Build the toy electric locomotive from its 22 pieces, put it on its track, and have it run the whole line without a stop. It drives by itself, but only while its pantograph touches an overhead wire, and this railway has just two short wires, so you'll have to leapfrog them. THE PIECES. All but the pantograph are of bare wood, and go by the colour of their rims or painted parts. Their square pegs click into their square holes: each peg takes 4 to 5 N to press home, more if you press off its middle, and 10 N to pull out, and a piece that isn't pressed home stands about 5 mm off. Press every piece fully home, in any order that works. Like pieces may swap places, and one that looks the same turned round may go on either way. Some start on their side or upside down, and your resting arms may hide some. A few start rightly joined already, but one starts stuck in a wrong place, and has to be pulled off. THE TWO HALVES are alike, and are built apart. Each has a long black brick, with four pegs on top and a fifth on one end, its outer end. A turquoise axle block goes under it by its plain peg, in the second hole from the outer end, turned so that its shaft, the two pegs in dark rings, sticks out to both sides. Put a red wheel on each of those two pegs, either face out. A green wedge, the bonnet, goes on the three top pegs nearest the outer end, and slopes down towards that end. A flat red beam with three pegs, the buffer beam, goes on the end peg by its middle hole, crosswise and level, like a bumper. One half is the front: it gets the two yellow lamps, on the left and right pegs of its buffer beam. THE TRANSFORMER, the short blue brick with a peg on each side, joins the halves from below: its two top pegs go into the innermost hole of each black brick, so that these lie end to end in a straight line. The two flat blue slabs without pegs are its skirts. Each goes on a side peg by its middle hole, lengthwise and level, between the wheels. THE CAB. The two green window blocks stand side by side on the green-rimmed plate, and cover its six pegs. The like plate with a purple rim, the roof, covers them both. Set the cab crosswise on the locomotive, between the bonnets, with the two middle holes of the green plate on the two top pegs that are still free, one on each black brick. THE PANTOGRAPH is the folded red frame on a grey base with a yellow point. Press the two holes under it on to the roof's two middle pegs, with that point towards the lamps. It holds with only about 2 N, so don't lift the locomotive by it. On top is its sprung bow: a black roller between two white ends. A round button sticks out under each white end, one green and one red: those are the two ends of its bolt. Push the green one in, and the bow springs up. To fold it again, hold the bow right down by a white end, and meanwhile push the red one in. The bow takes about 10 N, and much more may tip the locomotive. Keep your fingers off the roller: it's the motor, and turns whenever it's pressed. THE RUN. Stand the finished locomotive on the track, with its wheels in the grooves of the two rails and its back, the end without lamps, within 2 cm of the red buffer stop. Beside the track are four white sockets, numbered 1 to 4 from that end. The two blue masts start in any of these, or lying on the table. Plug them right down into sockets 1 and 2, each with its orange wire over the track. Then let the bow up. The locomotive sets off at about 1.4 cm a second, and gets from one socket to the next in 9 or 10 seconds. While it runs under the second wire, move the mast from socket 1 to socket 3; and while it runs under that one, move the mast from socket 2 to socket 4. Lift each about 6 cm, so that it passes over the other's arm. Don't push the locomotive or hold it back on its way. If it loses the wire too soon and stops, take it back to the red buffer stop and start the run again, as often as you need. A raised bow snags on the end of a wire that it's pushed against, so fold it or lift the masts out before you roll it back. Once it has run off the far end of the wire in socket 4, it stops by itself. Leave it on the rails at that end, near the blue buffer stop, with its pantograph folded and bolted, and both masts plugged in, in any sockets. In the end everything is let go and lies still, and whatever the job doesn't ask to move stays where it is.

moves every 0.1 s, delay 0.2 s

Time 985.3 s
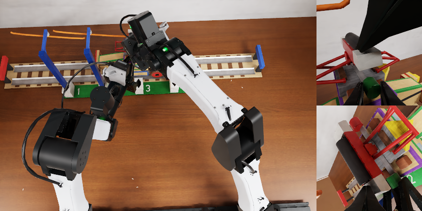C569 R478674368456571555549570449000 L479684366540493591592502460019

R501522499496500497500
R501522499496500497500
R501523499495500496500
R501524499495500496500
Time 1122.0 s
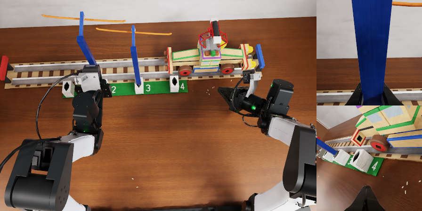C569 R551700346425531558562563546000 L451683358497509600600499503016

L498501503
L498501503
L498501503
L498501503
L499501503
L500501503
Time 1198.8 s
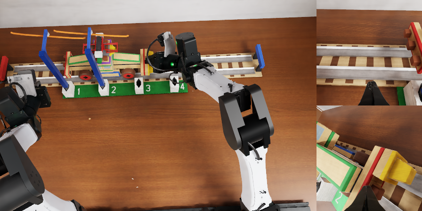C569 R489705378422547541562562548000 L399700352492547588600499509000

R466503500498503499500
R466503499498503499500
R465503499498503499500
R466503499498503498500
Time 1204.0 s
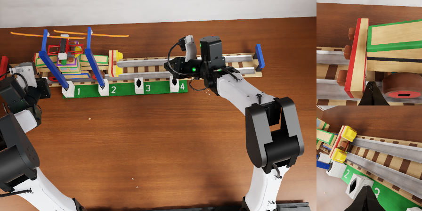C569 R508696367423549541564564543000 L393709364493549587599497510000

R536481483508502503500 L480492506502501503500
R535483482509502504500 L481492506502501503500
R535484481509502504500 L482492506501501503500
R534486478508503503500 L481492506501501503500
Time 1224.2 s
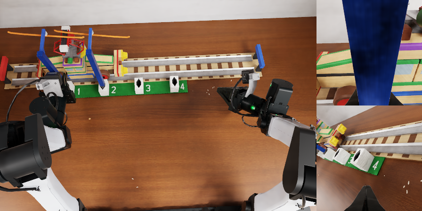C569 R550700346425532558563562547000 L418699360497515599600500503016

L500498500
L500498500
L500498500
hold
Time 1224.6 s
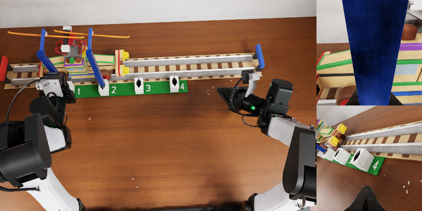C569 R550700346425532558563562547000 L418699360497515599600500503016

hold
hold
L500485508505501502490
L499473516510501504490
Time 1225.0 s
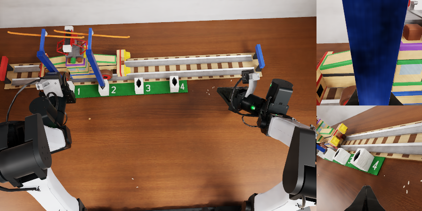C569 R550700346425532558563562547000 L418699360497515599600500503016

L498456516515501505490
L496439516521500507490
L497428514520500507490
L498417512520500507490
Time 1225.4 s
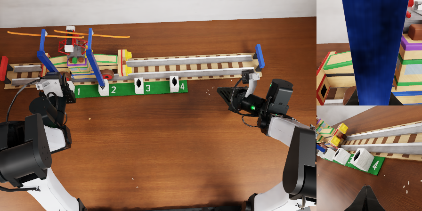C569 R550700346425532558563562547000 L418699360497514599600500503016

L498417512520500507490
L498419512520500507490
L498434509515500506490
L501466502502501502490
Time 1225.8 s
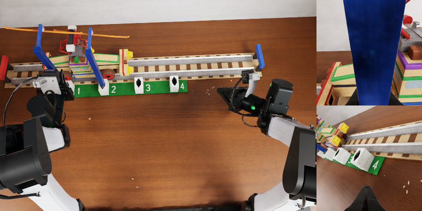C569 R550700346425532558563562547000 L417688361497506600600502503016

L502506499490501498490
L501520501487501496490
L512521493488500496490
L524519485488500496490
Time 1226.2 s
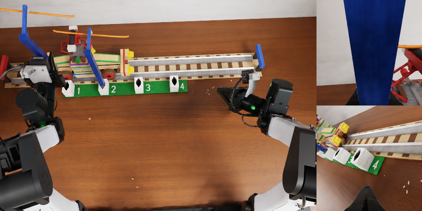C569 R550700346425532558563562547000 L417670362497494600600505504016

L524519484490500497490
L528523485491500496490
L530529486489498496490
L532531485489497496490
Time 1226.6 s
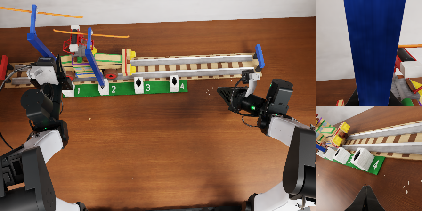C569 R550700346425532558563562547000 L425668358499498600600504501016

L535526487490497496490
L534524490491496496490
L531525491491495497490
L531525496492495497490
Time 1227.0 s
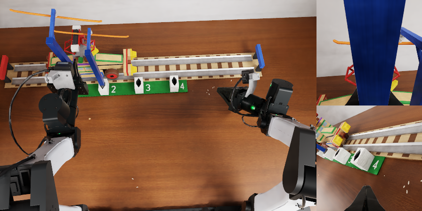C569 R550700346425532558563562547000 L438668355501500600600502499016

L531526500492494498490
L537524503492497497490
L536524504492502498490
L549524508492508499490
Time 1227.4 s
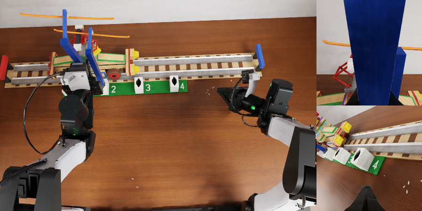C569 R550700346425532558563562547000 L446667353491499600600500509016

L552523512492507500490
L543524515492501500490
L538527516493498500490
L535529518493496500490
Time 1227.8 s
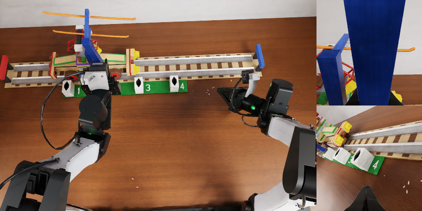C569 R550700346425532558563562547000 L462666354499498600600497501016

L533530518493496500490
L531531521494496500490
L528534524495496500490
L518534520494496501490
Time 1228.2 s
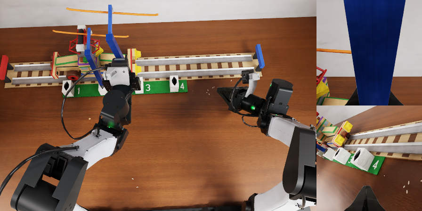C569 R550700346425532558563562547000 L476667358500497600600494500016

L513537516492497503490
L511534514493497503490
L510531512494498502490
L509532510493499503490
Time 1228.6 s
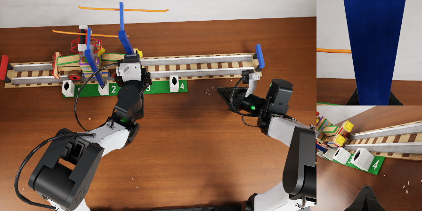C569 R550700346425532558563562547000 L482669363498495600600492502016

L503538504490499505490
L500541501489500506490
L498544499488500506490
L497547498487500507490
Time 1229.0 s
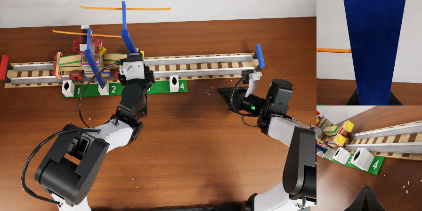C569 R550700346425532558563562547000 L484670364497494600600491502016

L497550496486500507490
L497551495485500508490
L497551495485500508490
L496549495486500507490
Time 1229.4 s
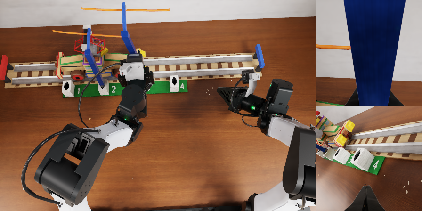C569 R550700346425532558563562547000 L484672364497496600600492503016

L496544495487500506490
L497541496488500506490
L497538497489500506490
L497535497490500505490
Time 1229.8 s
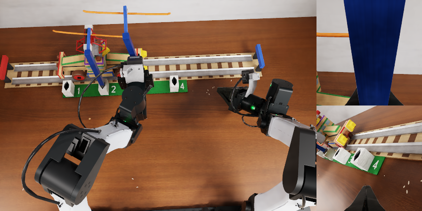C569 R550700346425532558563562547000 L483675363497500600600493503016

L497535497490500505490
L497535497490500505490
L497535497490500505490
L497535497490500505490
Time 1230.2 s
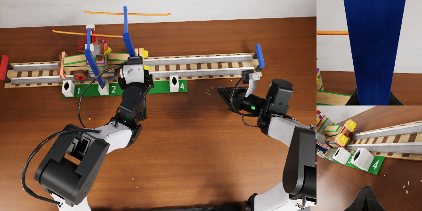C569 R550700346425532558563562547000 L483675363497500600600493503016

L498531498491500505490
L499523500494500503490
L499516500496500502490
L499512500497500502490
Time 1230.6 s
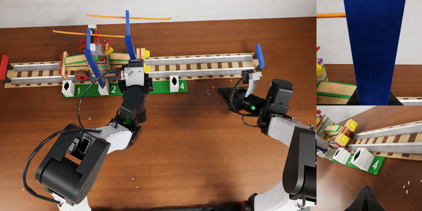C569 R550700346425532558563562547000 L483680362497506600600497503016

L499511500497500502490
L499511500
L499511500
L499511500
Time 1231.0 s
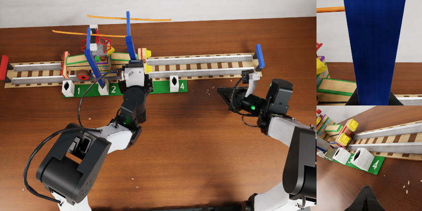C569 R550700346425532558563562547000 L483681362497506600600497503016

L499510500
L499509501
L499507501
L499505501
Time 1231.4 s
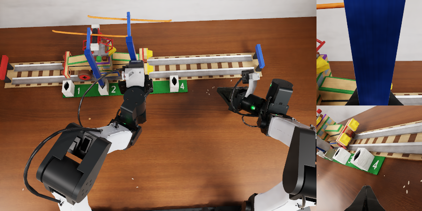C569 R550700346425532558563562547000 L483682362497507600600498503016

L499504501
L499504501
L499504501
L499504501
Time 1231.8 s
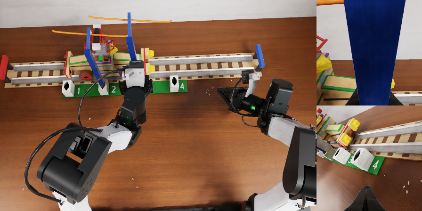C569 R550700346425532558563562547000 L483683362497508600600498503016

L499504501
L499503501
L499503501
L499503501
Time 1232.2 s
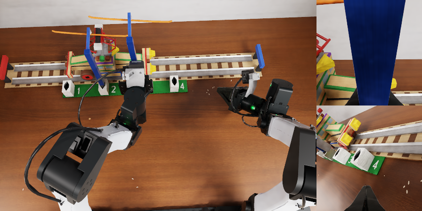C569 R550700346425532558563562547000 L483683362497508600600498503016

L499502501
L499502501
L499502501
L499502501
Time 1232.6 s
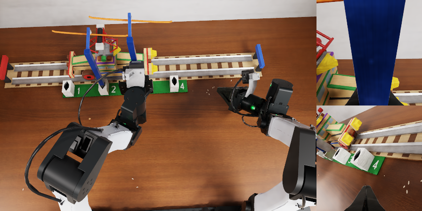C569 R550700346425532558563562547000 L483683362497508600600498503016

L499502501
L499501501
L499501501
L499501500
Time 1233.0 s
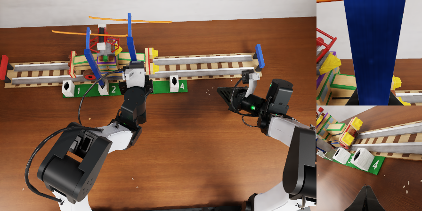C569 R550700346425532558563562547000 L483683362497508600600498503016

hold
hold
hold
hold
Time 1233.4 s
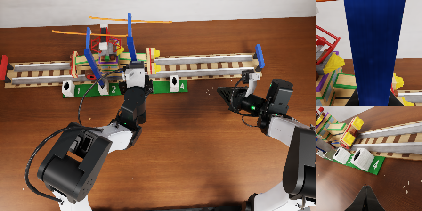C569 R550700346425532558563562547000 L483683362497509600600498503016

hold
hold
hold
hold
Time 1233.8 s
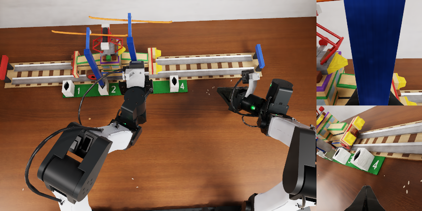C569 R550700346425532558563562547000 L483683362497509600600498503016

hold
hold
hold
hold
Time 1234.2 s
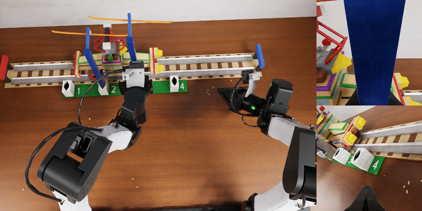C569 R550700346425532558563562547000 L483684362497509600600498503016

hold
L498505502499501500490
L496509504
L497514504497502501490
L500515502497502501490
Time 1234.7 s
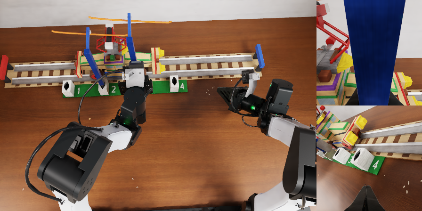C569 R550700346425532558563562547000 L482684362497509600600499503016

L503512501498502501490
L504512500498502501490
L503511500498501501490
L502512500498501501490
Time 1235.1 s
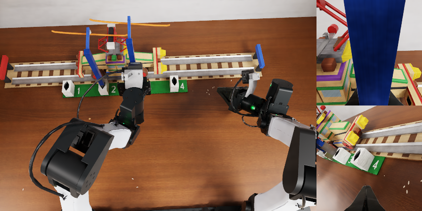C569 R550700346425532558563562547000 L481690363497513599600500503016

L503518499494501502490
L504524498491500504490
L502538494489501505490
L500552489487501506490
